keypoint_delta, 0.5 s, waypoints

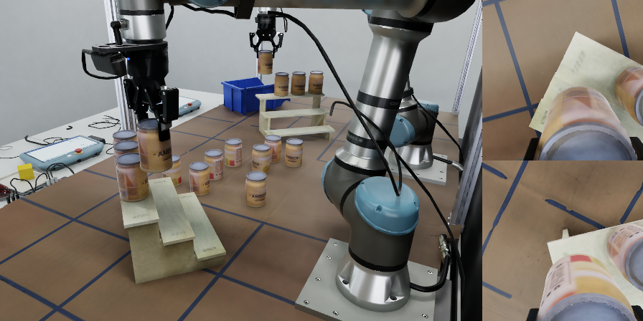R 104 254 1630, -1 100 0, 100 1 2, 65. L -169 253 686, 0 100 0, -73 0 69, 64. Camera 593, 0 41 91, 100 0 0

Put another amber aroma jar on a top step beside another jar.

R499544501544500514459499484 L478543489520500456483500545
